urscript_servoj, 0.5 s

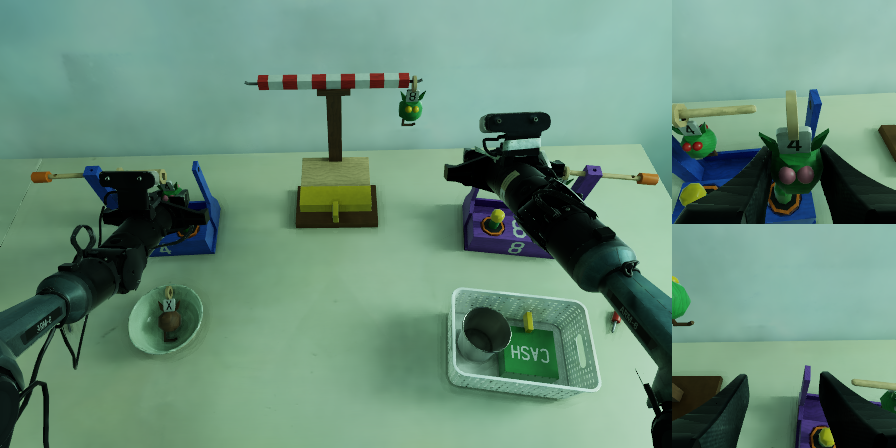R joints 11 96 -69 -43 12 47, 491 -241 253, 87 3 -49, 3 -100 -1, 55. L joints -2 100 -52 0 -15 -1, 480 278 172, 89 -4 -46, -4 -100 1, 36. Camera 16 -12 766, 56 1 -83, 0 -100 -2
servoj([0.2002, 1.6775, -1.2098, -0.7462, 0.2054, 0.8224]) # right
rq_move(114) # right
servoj([-0.0361, 1.7407, -0.9082, 0.0065, -0.2596, -0.0221]) # left
rq_move(162) # left

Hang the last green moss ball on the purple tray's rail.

servoj([0.4111, 1.7931, -1.4345, -0.9558, 0.4148, 1.0908]) # right
rq_move(111) # right
servoj([-0.0287, 1.9950, -1.0326, -0.2069, -0.4586, 0.2136]) # left
rq_move(180) # left
